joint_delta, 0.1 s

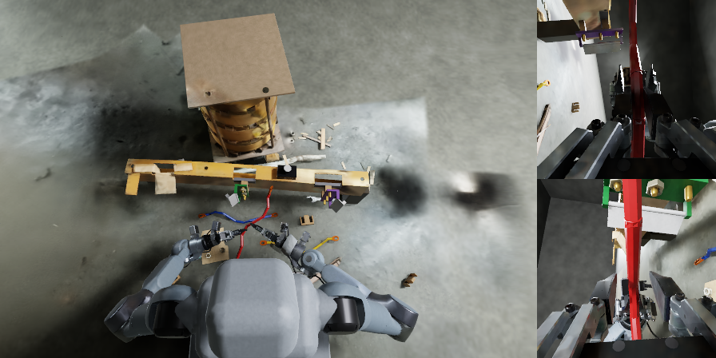R joints -75 43 -15 109 98 -4 -20, 312 27 323, 54 84 -10, 10 -18 -98, 36. L joints 74 -47 1 -81 -84 36 65, 292 65 313, 25 -95 18, -10 16 98, 12. Camera 57 -22 1546, 36 -2 -93, -2 -100 1

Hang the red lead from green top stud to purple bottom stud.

R510515495494495497509499 L500500500500500500500488
